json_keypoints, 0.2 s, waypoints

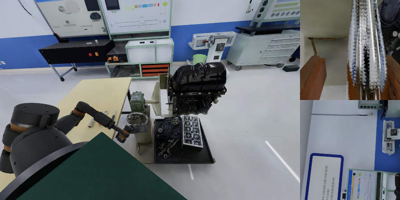R 106 -494 620, 99 1 15, 15 -1 -99, 72. L 417 406 -153, 47 14 -87, 54 -83 16, 29. Base. Head 35 43. Camera 92 32 625, 59 46 -66, 57 -82 -6
{"right": {"points": [-13.2, -495.3, 602.9, 98.8, -493.9, 665.9, 112.2, -494.9, 574.9]}, "left": {"points": [360.7, 389.8, -48.5, 430.0, 386.0, -149.4, 403.7, 426.8, -157.1]}, "base": [0.0, 0.0, 0.000], "head": [0.611, 0.751]}

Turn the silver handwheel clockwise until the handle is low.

{"right": {"points": [-13.2, -495.7, 602.9, 98.8, -494.0, 665.9, 112.2, -494.9, 574.9]}, "left": {"points": [354.8, 400.7, -54.5, 420.5, 401.6, -157.7, 394.9, 441.5, -162.6]}, "base": [-0.2, 0.2, 0.001], "head": [0.605, 0.748]}
